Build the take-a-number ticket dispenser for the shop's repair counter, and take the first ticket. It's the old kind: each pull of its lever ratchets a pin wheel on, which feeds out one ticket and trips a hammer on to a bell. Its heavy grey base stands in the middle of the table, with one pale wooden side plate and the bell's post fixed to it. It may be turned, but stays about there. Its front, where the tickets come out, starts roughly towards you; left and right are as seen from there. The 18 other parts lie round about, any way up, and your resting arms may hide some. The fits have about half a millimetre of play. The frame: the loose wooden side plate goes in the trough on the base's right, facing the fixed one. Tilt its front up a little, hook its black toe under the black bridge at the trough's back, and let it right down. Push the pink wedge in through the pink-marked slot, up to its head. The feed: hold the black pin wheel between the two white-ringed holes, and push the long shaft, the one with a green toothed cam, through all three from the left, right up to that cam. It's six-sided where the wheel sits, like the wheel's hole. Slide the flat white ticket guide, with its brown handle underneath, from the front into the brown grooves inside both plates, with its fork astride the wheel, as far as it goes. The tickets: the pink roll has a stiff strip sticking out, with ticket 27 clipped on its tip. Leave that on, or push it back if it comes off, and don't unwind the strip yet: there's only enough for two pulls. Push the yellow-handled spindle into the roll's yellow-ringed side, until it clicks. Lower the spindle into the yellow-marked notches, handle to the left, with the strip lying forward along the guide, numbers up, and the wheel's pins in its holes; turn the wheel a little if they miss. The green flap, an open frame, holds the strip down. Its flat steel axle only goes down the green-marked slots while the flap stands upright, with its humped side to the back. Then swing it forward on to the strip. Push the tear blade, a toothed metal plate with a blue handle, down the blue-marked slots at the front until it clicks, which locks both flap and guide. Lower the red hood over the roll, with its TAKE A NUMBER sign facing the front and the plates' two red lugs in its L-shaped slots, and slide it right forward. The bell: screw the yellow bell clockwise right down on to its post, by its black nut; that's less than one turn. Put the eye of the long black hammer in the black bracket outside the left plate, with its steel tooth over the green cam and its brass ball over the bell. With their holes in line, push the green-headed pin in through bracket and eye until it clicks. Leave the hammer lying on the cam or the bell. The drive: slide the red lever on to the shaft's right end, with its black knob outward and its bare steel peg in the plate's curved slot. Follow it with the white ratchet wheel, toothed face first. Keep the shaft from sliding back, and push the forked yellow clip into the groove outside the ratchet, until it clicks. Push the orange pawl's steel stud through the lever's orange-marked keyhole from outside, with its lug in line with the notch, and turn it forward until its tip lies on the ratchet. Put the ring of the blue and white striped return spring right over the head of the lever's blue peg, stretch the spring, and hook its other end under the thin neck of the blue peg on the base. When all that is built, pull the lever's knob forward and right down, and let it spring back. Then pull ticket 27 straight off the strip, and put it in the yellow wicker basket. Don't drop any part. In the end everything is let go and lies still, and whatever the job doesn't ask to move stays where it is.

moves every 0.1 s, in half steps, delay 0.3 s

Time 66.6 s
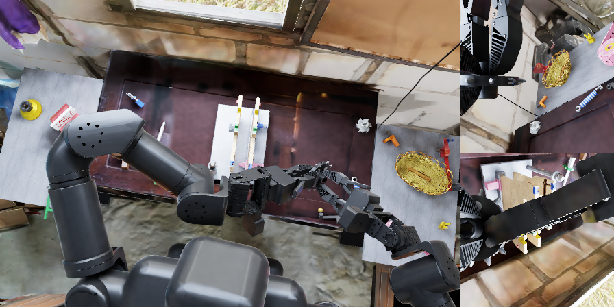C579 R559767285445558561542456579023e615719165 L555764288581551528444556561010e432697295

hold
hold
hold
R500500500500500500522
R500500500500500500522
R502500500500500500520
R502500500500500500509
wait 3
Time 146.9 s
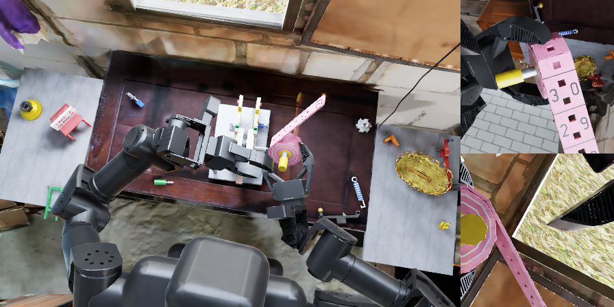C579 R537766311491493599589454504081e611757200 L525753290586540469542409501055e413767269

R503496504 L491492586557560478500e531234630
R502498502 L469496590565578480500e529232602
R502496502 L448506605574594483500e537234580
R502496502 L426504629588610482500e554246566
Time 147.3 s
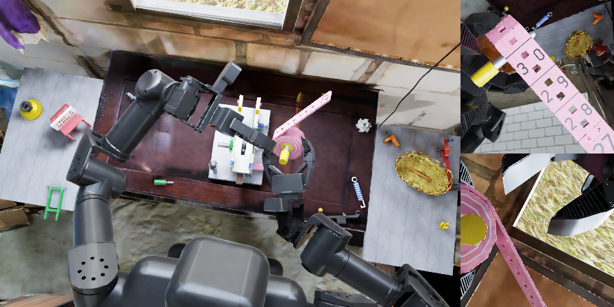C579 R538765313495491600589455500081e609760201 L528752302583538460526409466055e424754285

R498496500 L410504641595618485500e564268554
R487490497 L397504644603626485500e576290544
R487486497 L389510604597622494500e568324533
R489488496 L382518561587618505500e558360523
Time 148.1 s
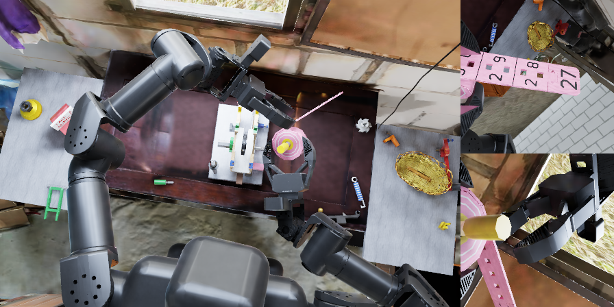C579 R538765314496491600589454499082e608760201 L539756320578540452489434426055e432724297

L486500501505510505500
hold
hold
hold
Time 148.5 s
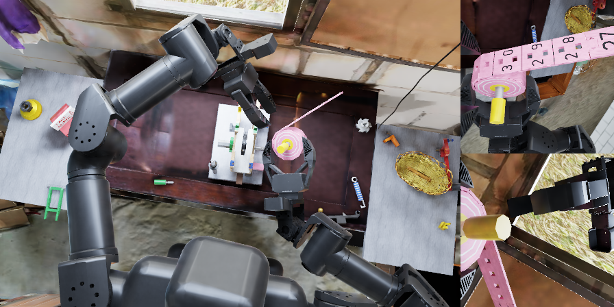C579 R538764314496491600589454499082e608760201 L527757319557556440472444422055e435716298

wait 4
L502502500496502501500
L506506499492506502500
L512514500484512503500
L516518501478516504500
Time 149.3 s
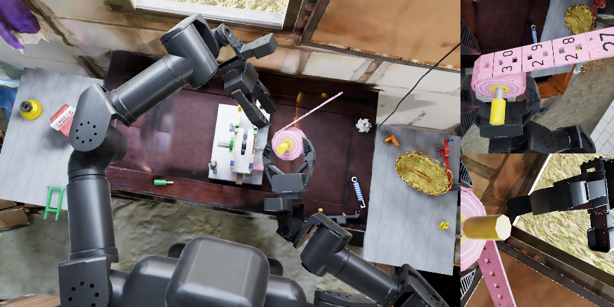C579 R538764314496491600589454500082e609760201 L527757319557555439471444423055e437717297

L519522502478516504500
L514524497482508502500
L504518501492500502500
L495508507
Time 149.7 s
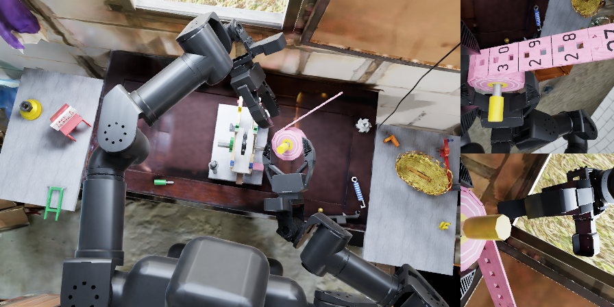C579 R538764314496491600589454500082e609760201 L530759318547546425463433436055e451717296

L499498504
hold
hold
hold
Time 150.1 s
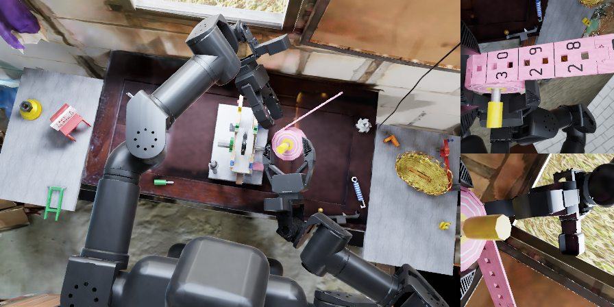C579 R538764314496491600589454500082e609760201 L531762318547543423464430438055e459718294

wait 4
R495498495506494499490 L496502493502498500500
R489498488514486497490 L493504485504496501500
R486506482520480496490 L488502480506494501500
R485508478522478496490 L489502476508494498500
R485510478520480496490 L487502476506496499500
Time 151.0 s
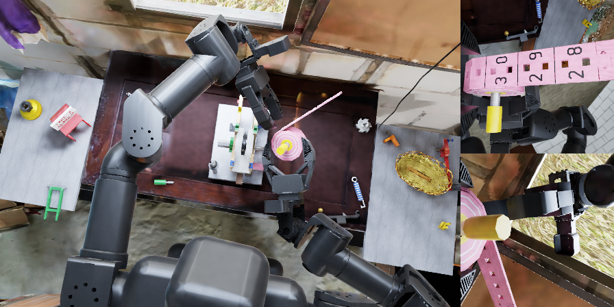C579 R537763313493487599589454501082e609759201 L531762317548545424465431437055e455717295

R486510480520482496490 L487502478506496501500
R491508487514486497490 L491502486504496501500
R497508495510492498490 L492498491
R498502498506496499490 L497500495
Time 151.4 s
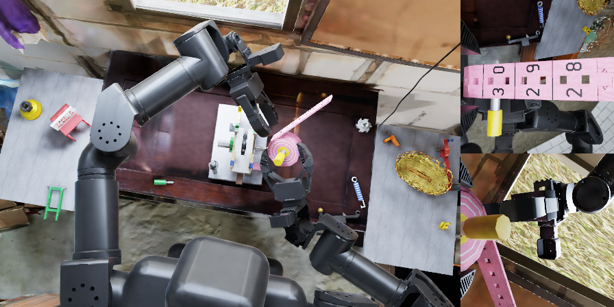C579 R534763308478471593587452506082e611757200 L529763313551548429468434432055e442716297

hold
hold
hold
hold
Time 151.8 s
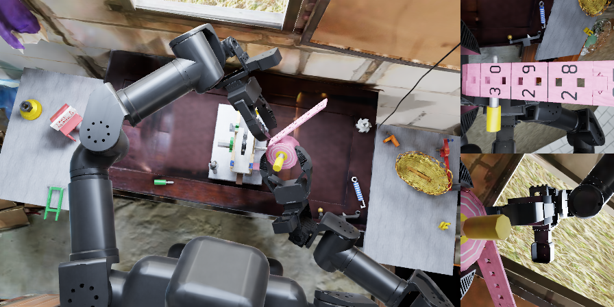C579 R533764306472466590587451508082e611757200 L528763311552549430468435431055e438715298

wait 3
L505506493502498500500
L509512486
L512514479
L516516478
L512514481
L511510482
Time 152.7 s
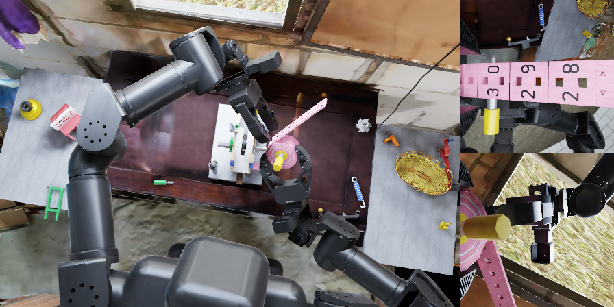C579 R533764307472466590587451508082e611757200 L529765309553550431469436430055e437716298

L508506488
L507504493
L503504495
L503502495
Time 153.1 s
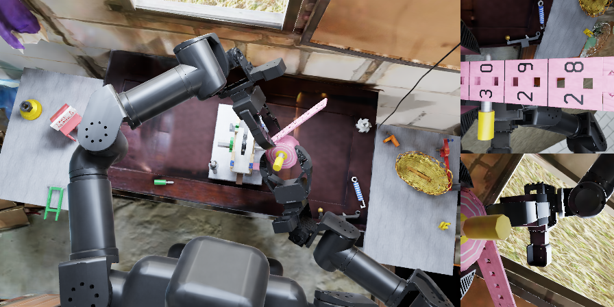C579 R533764307472466590587451508082e611757200 L531766306553550431469436430055e437717298

hold
hold
hold
L502502498500500500460
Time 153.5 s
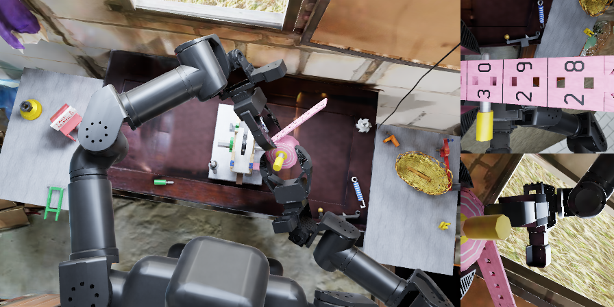C579 R533764307472466590587451508082e611757200 L531767306553550431469436430055e437718297

L502502498500500500460
L500500498498500500460
L500500500498500500461
L500500500500500500461
L500500500500500500461
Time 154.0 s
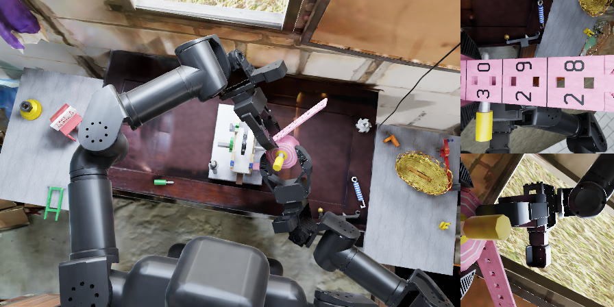C579 R533764307472466590587451508082e611757200 L532767306553550431469436430041e437718297

hold
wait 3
R500500500500500500514
R500500500500500500514
R500500500500500500513
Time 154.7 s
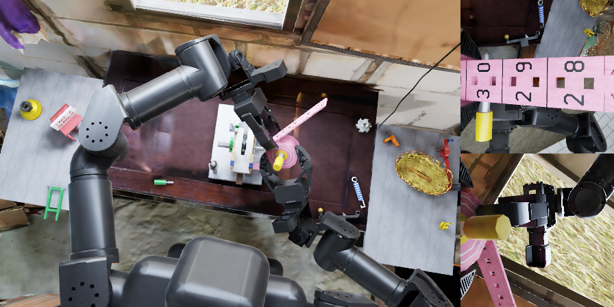C579 R533764307472466590587451508082e611757200 L532767306553550431469435430041e437718297

R500500500498500500508
hold
hold
R502504502
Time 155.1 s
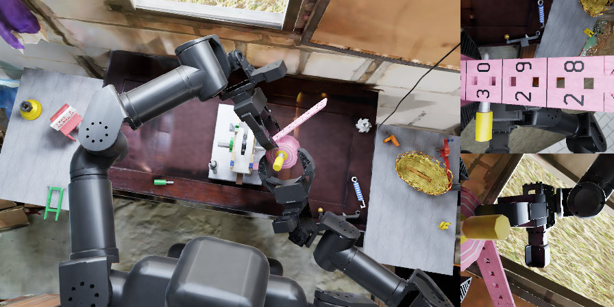C579 R532763307472466590587451508094e611757200 L532767306553550431470435430041e437718297

R502504502
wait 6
R504504491
R506508480
R508512470
R509514463
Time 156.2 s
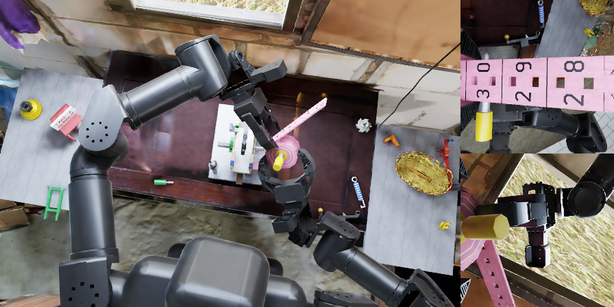C579 R533764306472467590587451509095e611756200 L532767306553550431470435430041e437718297

R510522451 L496494503504506499490
R512528440496500503500 L495490507510510498490
R499568445470498514500 L491482518522522500490
R483600455446496527500 L487478527531532500490
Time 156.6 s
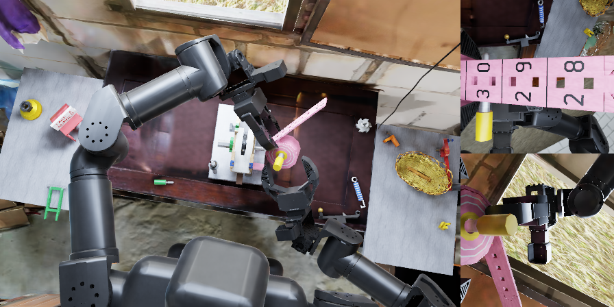C579 R535766301472466590587450508095e613754197 L531767306552550431469436430041e438717297

R473606459441494530500 L486478533536540499490
R474602461443496530500 L483482538541542500490
R479588466448496527500e492506471 L484488540543542499490
R479576468456496523500e490504473 L483490538543544499490
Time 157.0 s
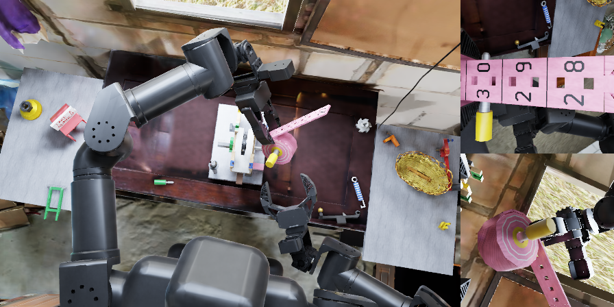C579 R535781291474486596592465520095e614752192 L529764309540561431455448428041e442713297

R487558478467500519500 L481498539543544499490
R486546482475500515500 L481500539543544499490
R489530488482498510500 L482504540541542500490
R492520489489498506500 L484508540541542500490
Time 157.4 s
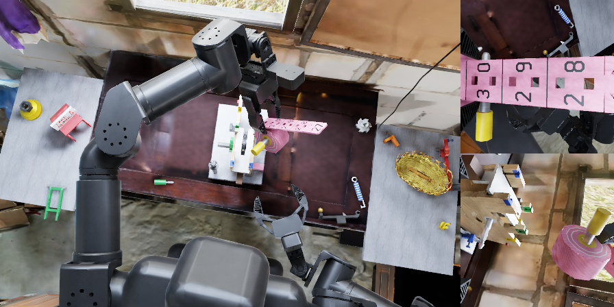C579 R531799285472515595595491530095e613752188 L526763317520580444432470433041e447707297

R495506495 L484512540543544499490
R497504496 L483516538543544499490
L481520539541544500490
L479522539541544500490
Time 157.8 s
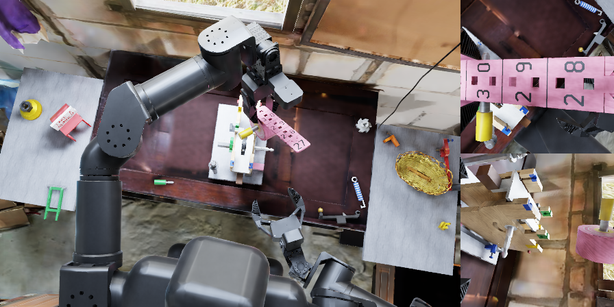C579 R529804283470523592595500531095e612752187 L522765325505594466413488452041e448704296

R498500498 L481526537541544500490
R498500498 L481530537541542500490
L484532532536538499490
L485532528533534499490
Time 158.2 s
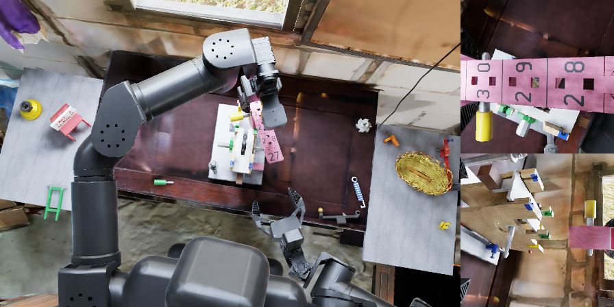C579 R529804283470524592595500531095e612752187 L519770333500600496402499480041e445702296

L488534521523526501490e472518504
L491536514516520501490e478528504
L497540505506508499490
L500540498
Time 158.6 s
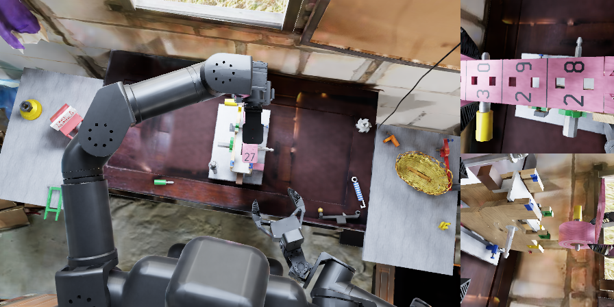C579 R529804283470524592595500531095e612752187 L516777340502598521400500507041e439701296

L500530500
L500522500
L502508502
L502504500
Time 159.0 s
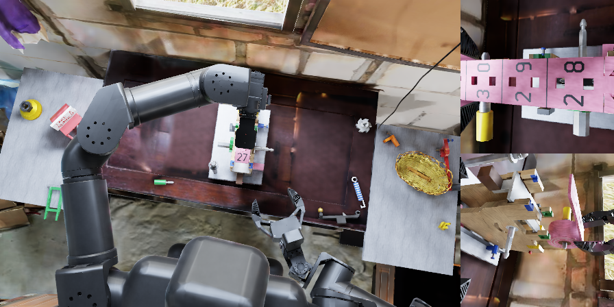C579 R529805283470524592595501531095e612752187 L515784341503597526401500513041e437705297

Le494508501
hold
hold
hold
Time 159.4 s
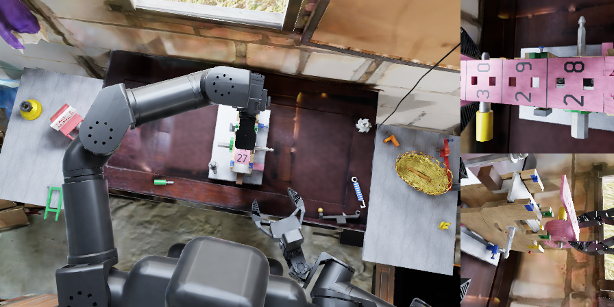C579 R529805283470524592595501531095e612752187 L515786341503597526401499513041e438706297

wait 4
L500506500
L500514498500502502490
L500514498
L504508497
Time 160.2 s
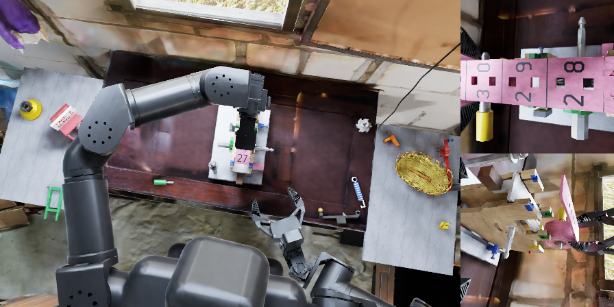C579 R529805283470524592595501531095e612752187 L515787341503597526401500513041e437707297

L504512499
L504520499
L502526500
L502526500e500528502
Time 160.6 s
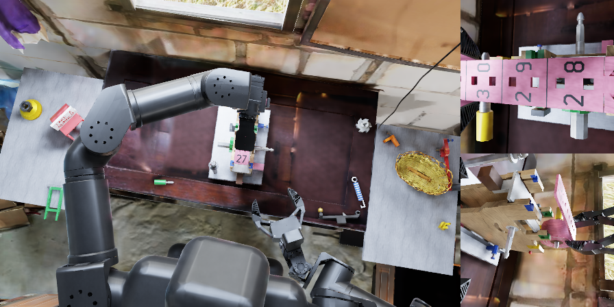C579 R529805283470524592595501531095e612752187 L515788341502597526401499513041e438708297

L499530496e498530500
L496526493
L498512500
L498512502
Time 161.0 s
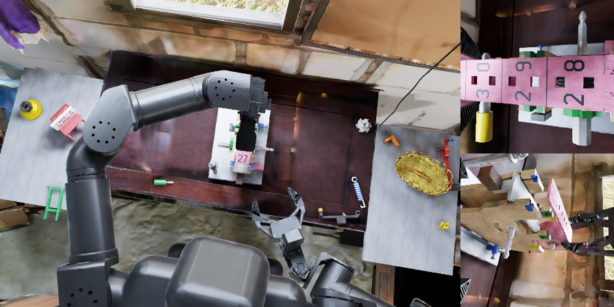C579 R529805283470524592595501531095e612752187 L516792341503596526401499514041e438711298

L498512502
L498512502
L500510500
L500508500
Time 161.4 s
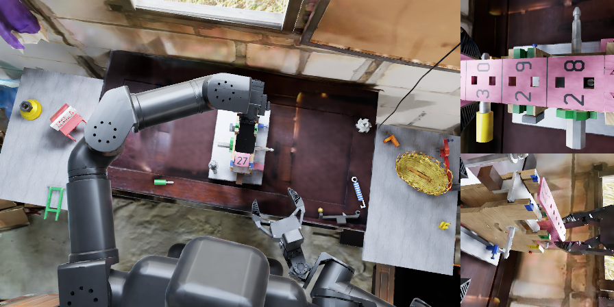C579 R529805283470524592595501531095e612752187 L515795341503597526401499514041e438713298

L498504500e500510500
hold
hold
hold
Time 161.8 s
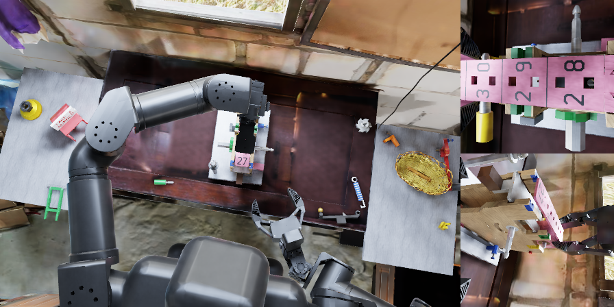C579 R529805283470524592595501531095e612752187 L515796341503597526401499514041e438714298

hold
L500510502
L500520502
L500524500
L500522498
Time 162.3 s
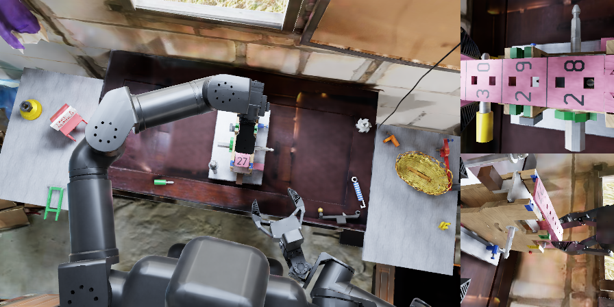C579 R529805283470524592595501531095e612752187 L515796341503597526401499514041e438715298

L500518498500500498490
L500516498
L500514500
L500510502e500518498
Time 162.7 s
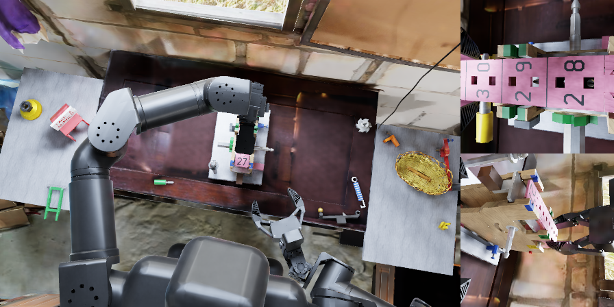C579 R529805283470524592595501531095e612752187 L515800341503597526401499514041e439717298

L500510502e500518498
L502510502
L500508502
L500504502
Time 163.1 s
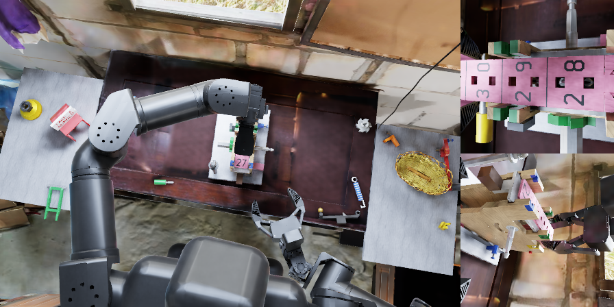C579 R529805283470524592595501531095e612752187 L515803341503597526401500514041e438719297

hold
hold
hold
L502502502500500500522
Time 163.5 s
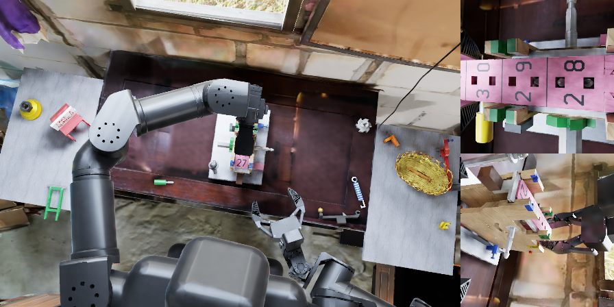C579 R529805283470524592595501531095e612752187 L515803341503597525401500514041e438720297

L502502502500500500522
L500502500500500500520
L503500495500502500509
L503500493
L503500495
L503500495
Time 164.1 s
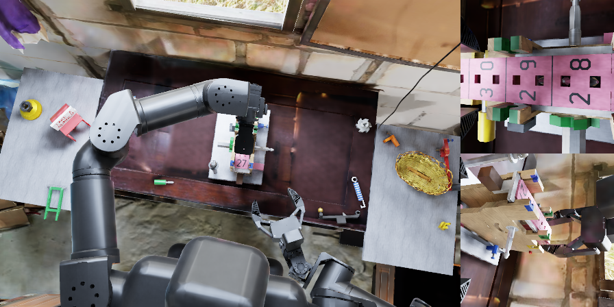C579 R529805283470524592595501531095e612752187 L515804342503597526401500513060e438720297

hold
L501500496
L501500496
L501500496
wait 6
L502490498500500500505
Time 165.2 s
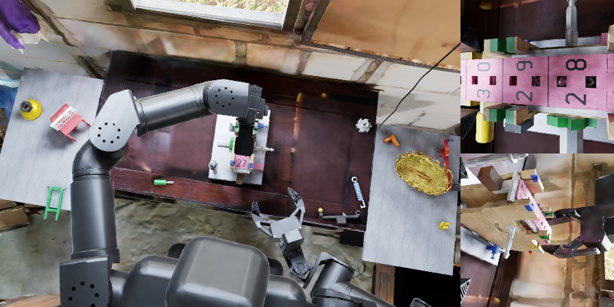C579 R529805283470524592595501531095e612752187 L515804341503597526401500514061e438720297

L501480496500500500505
L499460494
L498448490
L480440484
L462438475504500499500
L423448465510500498500e395496487
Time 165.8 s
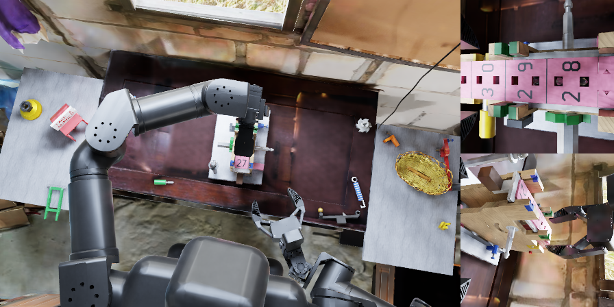C579 R529805283470524592595501531095e612752187 L515799339503597525401500514066e436718297

L398458451512500498500e368508474
L384476440510500498500
L387484437510502498500
L384492440510500498500
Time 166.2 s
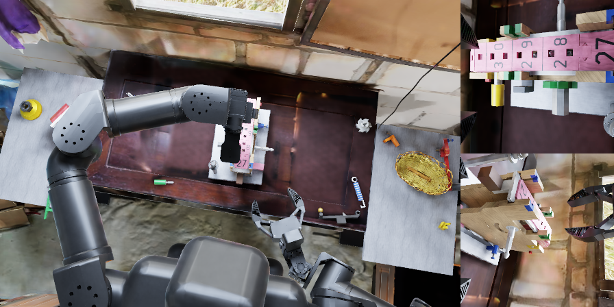C579 R529805283470524592595501531095e612752187 L503788334503595530401499513066e421715295

L380496441512500500500
L380504441512500500500e382522402
L381510439510500498500e389522386
L381514439508500498500
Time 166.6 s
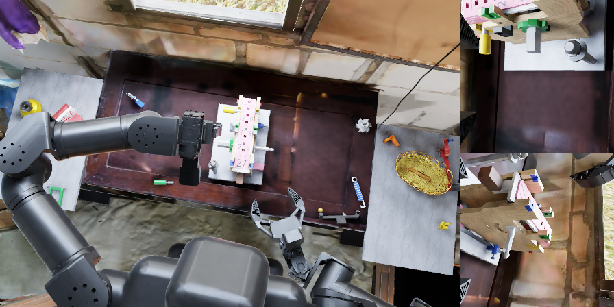C579 R529805283470524592595501531095e612752187 L479785323505593538401500512066e394716283

L382516441510500500500
L382522441510500500500
L383528438510498500500
L382534441508498500500
